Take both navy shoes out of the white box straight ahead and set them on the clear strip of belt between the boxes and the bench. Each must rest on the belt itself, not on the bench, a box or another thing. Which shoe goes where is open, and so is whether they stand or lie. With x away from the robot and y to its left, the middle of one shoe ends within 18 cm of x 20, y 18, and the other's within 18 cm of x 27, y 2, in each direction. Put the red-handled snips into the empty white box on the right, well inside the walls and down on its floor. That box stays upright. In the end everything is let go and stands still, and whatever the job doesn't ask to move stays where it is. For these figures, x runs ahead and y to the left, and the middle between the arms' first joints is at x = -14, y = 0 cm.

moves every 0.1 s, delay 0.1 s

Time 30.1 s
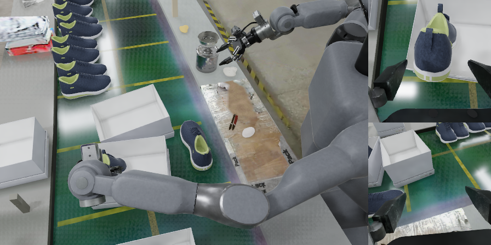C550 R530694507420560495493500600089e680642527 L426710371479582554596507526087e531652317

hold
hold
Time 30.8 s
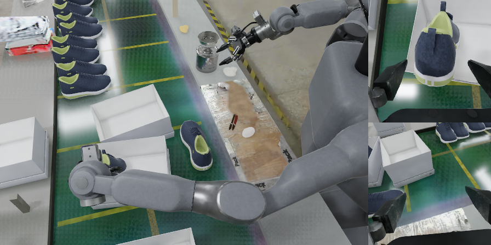C550 R530694507420560495493500600089e680642527 L424715374479582554596508526087e529653321

L495531517
L495527514
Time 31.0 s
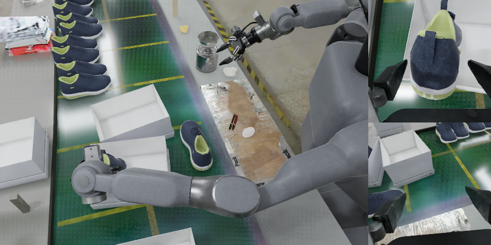C550 R530694507420560495493500600089e680642527 L423721378479582554596508526087e528655325

L495525513
L496519509
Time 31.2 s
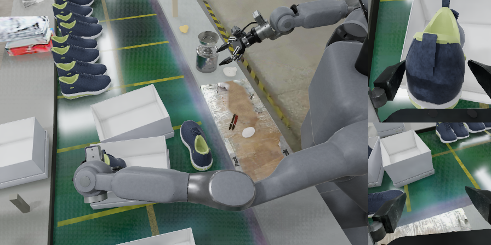C550 R530694507420560495493500600089e680642527 L422726381479582554596508526087e527657330

L497515506
L498508502499500500460
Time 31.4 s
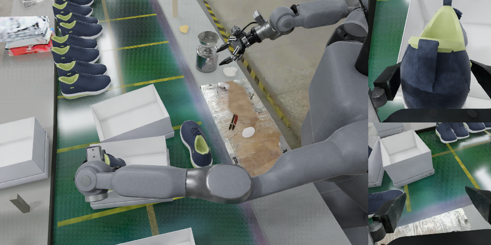C550 R530694507420560495493500600089e680642527 L421730383479582554596507526087e526657334

L499504500499500500460
L498500499500500500460
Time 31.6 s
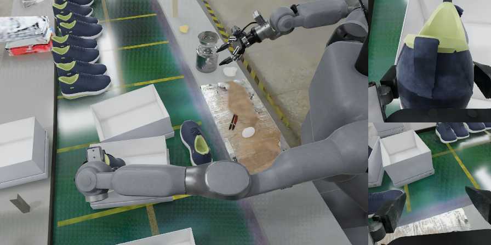C550 R530694507420560495493500600089e680642527 L421731383480582554596507526078e526657336

L499501499500500500460
L499502499499499500460e500500498
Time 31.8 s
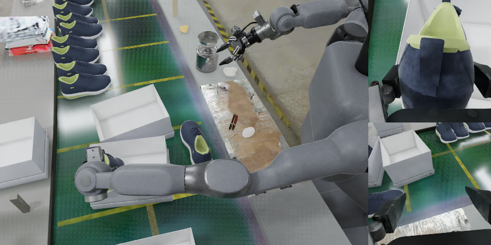C550 R530694507420560495493500600089e680642527 L421731383480582554596507526077e526657337

L500502499499499500460
hold
